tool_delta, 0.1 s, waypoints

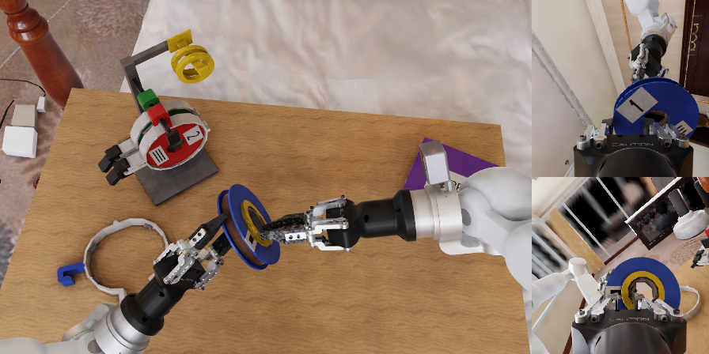R 5 656 271, -97 22 -3, 12 63 77, 23. L -49 653 282, 68 -47 56, 47 87 15, 43. Camera 1076, 0 88 48, 100 0 0

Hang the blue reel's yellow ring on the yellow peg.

R500499506500500500501 L500500500500500500457
